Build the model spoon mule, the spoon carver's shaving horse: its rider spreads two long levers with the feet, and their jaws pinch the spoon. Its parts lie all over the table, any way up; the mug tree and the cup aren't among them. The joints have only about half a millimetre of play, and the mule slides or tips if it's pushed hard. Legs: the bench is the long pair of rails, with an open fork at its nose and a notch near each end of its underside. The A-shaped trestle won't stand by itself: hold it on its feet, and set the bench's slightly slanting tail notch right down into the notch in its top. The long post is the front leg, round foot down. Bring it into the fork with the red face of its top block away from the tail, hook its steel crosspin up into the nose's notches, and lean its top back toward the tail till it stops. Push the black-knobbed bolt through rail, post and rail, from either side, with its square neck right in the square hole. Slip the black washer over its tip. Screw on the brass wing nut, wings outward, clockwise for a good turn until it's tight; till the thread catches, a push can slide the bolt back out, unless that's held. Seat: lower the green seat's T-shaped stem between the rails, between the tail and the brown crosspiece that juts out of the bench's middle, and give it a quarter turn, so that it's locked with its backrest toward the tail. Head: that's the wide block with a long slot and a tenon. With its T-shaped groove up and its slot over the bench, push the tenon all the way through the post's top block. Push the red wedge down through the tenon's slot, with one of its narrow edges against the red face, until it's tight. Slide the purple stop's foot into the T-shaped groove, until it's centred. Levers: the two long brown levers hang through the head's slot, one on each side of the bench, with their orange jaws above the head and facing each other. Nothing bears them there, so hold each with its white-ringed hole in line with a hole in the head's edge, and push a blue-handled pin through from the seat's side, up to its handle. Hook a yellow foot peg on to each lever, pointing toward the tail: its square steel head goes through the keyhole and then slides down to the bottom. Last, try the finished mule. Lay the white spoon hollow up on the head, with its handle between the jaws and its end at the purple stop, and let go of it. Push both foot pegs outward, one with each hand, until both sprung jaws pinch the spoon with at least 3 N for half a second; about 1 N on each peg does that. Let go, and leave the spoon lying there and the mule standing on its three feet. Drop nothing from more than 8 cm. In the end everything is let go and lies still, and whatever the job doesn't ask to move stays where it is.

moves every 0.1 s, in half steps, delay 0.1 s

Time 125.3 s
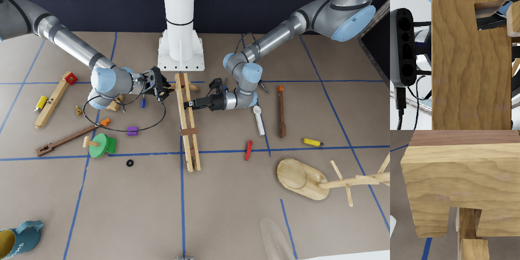C565 R485656375565563543517542411015 L497644343403488476481592534045

L506500500
L502502501500502494490
L501504502502504487490
L501504502502504485490
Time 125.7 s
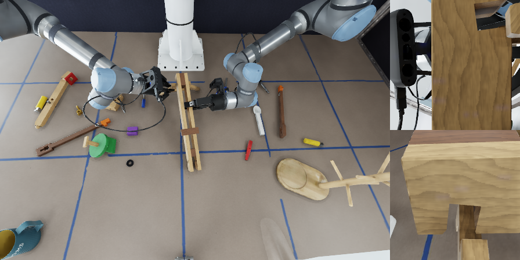C565 R485656375565563543517542411015 L497644344403489477481592534045

L500506500503506482490
L499506498503508480490
L499506498502506485490
L499506498500504487490
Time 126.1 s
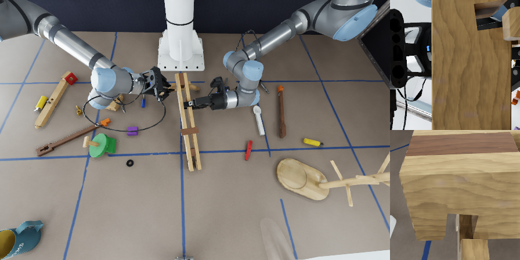C565 R485656375565563543517542411015 L497645344402496479488593535045

L499506498500502492490
L499506498
L499506498
L499506498498500499490
